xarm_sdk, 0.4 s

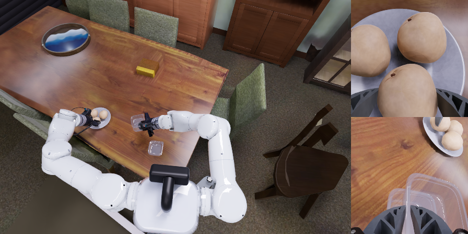R 465 241 88, 14 75 -65, 82 28 51, 3. L 502 557 46, 48 -13 -87, -27 -96 0, 53. Camera -101 -21 1208, 51 3 -86, 8 -100 1
right.set_servo_cartesian([464.7, 241.4, 88.0, 141.9, -34.8, 133.1])
right.set_gripper_position(33)
left.set_servo_cartesian([502.3, 557.1, 46.5, -179.7, -29.8, -15.8])
left.set_gripper_position(545)

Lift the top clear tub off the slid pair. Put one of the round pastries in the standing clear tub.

right.set_servo_cartesian([464.7, 241.1, 87.8, 141.9, -34.8, 133.0])
right.set_gripper_position(0)
left.set_servo_cartesian([502.5, 557.0, 68.1, -179.9, -30.1, -15.7])
left.set_gripper_position(543)
